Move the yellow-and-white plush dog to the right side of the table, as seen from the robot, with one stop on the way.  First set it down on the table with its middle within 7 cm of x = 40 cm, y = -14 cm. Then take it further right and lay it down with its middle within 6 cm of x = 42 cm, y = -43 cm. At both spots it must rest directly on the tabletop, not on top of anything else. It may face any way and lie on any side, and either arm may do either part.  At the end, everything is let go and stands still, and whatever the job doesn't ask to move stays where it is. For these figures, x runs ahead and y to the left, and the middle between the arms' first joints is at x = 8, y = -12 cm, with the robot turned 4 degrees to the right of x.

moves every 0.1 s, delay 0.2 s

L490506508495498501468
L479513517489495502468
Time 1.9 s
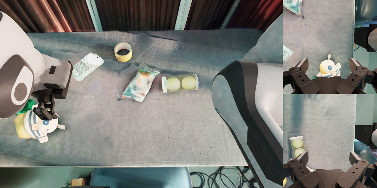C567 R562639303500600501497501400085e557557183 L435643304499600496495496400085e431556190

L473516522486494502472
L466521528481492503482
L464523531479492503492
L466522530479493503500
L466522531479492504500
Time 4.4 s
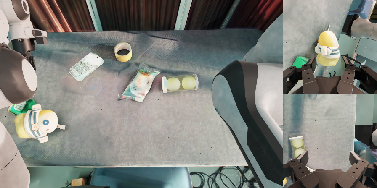C567 R562639303500600501497501400085e557557183 L387677340507561421533424444053e418586291

L495507497496498502500
L495507497496498502500
L495507497496498501500
L495508497496498501500
L496506498496499501500
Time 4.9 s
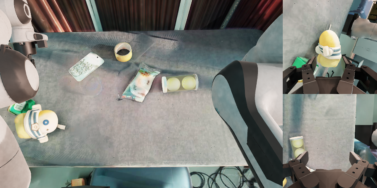C567 R562639303500600501497501400085e557557183 L386681338508559420534423446053e417588293

L497504500497499501500
L498502501498499502500
L498500501
L498499501
L498499501
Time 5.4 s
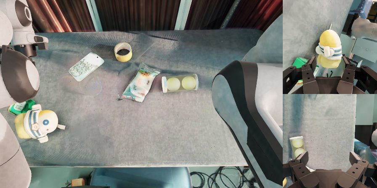C567 R562639303500600501497501400085e557557183 L385682338509558419534422447053e417590294

L498499501
L498500500
hold
hold
hold
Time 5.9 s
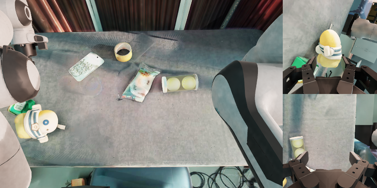C567 R562639303500600501497501400085e557557183 L385682338509558419536422448053e417590294

hold
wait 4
L500507491
L500515483
L500523476
L500528471
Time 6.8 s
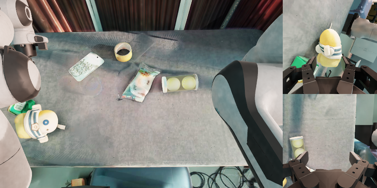C567 R562639303500600501497501400085e557557183 L385683337508557418536421449053e417591294

L500529468
L501527467
L503522467
L504517468503501500500
L505512472503501500500
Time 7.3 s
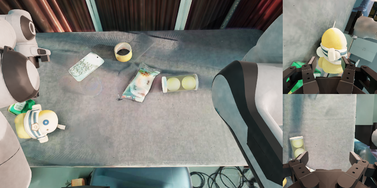C567 R562639303500600501497501400085e557557183 L384694328509555417535420451053e416590294

L505509476503501500500
L505505483504500500500
L504502488504500500500
L503500492504500500460
L503500494504500501460
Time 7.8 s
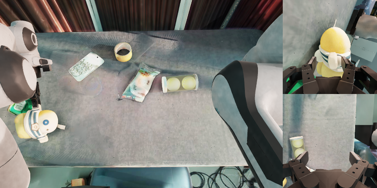C567 R562639303500600501497501400085e557557183 L385698321509554416535420451053e417587292

L502500495504500501460
L502501495504500500461
L503500494502500500471
L503501494501500500480
L502502495500500500482
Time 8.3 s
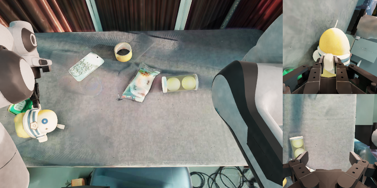C567 R562639303500600501497501400085e557557183 L385698321508557418535422449018e417585291

L502502497500500500483
L501502499500500500483
L501502501
L500502501
L500502501
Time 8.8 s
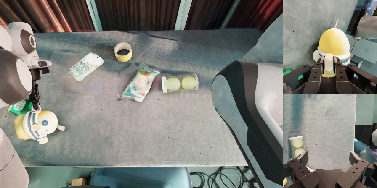C567 R562639303500600501497501400085e557557183 L385698319509557419535422449016e417583289

L500501501
L500496504
L500491506
L500483506
L500475505
L500460505
L500448503
L500454501
L500466500
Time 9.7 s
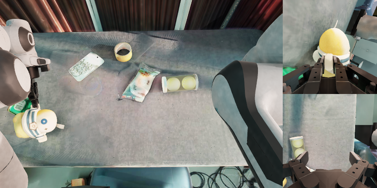C567 R562639303500600501497501400085e557557183 L385692321508559420536423447016e417581288

L500479499
L500488497496501499490
L500493497497501499490
L499496500
L499498502
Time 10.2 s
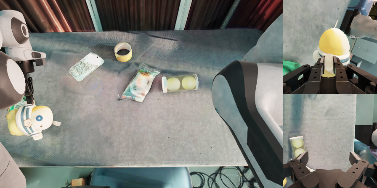C567 R562639303500600501497501400085e557557183 L386684320508558419536422448016e418577285

L498498502
L498499502
L498500502
L498501501
hold
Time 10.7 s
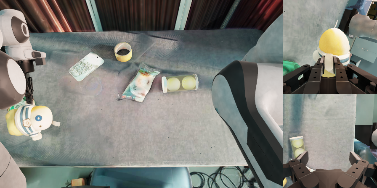C567 R562639303500600501497501400085e557557183 L385683321508557419535422448016e418577285

hold
L500502501
hold
hold
hold
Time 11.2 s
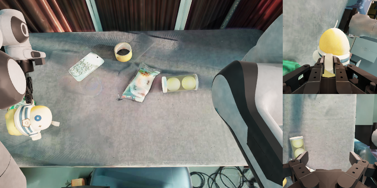C567 R562639303500600501497501400085e557557183 L385684321508557418535422448016e418578285

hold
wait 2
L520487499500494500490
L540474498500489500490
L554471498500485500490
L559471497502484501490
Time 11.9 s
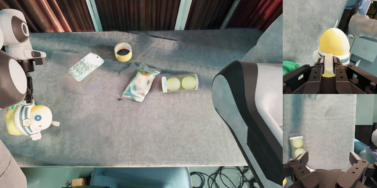C567 R562639303500600501497501400085e557557183 L388682321510556418535421451016e419577285

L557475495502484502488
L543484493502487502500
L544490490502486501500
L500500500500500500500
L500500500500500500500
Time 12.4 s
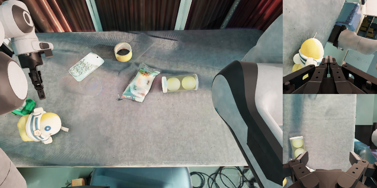C567 R562639303500600501497501400085e557557183 L405673322521556420542421456001e422573282

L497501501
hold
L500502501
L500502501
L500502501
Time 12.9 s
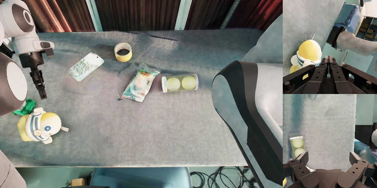C567 R562639303500600501497501400085e557557183 L404673322520556420542421456001e423572281

L491506503506505499540
L482510506512510499540
L483509506512510499540
L483509504514511499538
L485507501514511499529
L485506500515512499519
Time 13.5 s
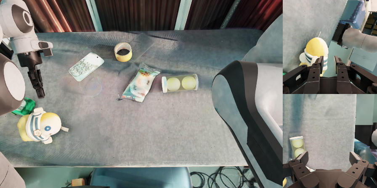C567 R562639303500600501497501400085e557557183 L399676325514562423537424446033e422571280

L491503497512509499510
L493502496511507499500
L494503495510507499500
L493504496510507499500
L493504496509507499500
